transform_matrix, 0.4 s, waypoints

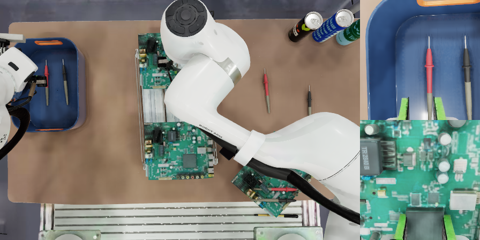R 634 -14 100, 0 0 -100, 3 -100 0, 38. L 602 426 113, 26 18 -95, 3 -98 -18, 25. Camera 455 0 846, 4 -1 -100, -1 -100 1
right matrix: 1.000 0.029 0.003 0.634 0.029 -1.000 -0.001 -0.014 0.003 0.001 -1.000 0.100; gripper: 0.038
left matrix: 0.966 0.026 0.256 0.602 -0.020 -0.984 0.177 0.426 0.257 -0.176 -0.950 0.113; gripper: 0.025

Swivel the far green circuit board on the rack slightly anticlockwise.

right matrix: 0.989 0.147 0.003 0.638 0.147 -0.989 -0.001 -0.018 0.003 0.001 -1.000 0.103; gripper: 0.000
left gripper: 0.024
